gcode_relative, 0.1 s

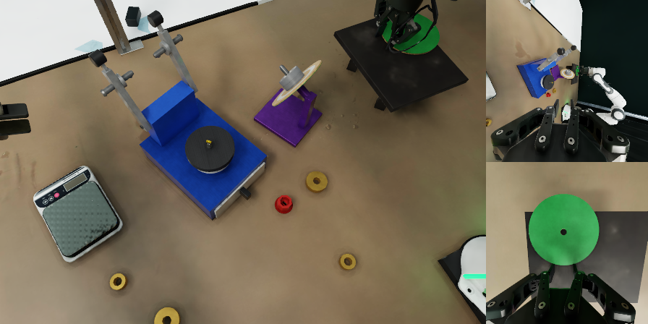R 579 -601 141, 0 0 -100, -100 3 0, 45. L 496 179 395, 1 -91 -42, 1 -42 91, 30. Camera 136 4 788, 39 -18 -90, -42 -91 0

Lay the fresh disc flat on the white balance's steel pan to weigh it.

T1 G91 G1 X-0.1 Y0.3 Z1.8 A0.0 B0.0 C0.0 S45.5
T2 G91 G1 X0.0 Y0.0 Z0.0 A0.0 B0.0 C0.0 S30.1
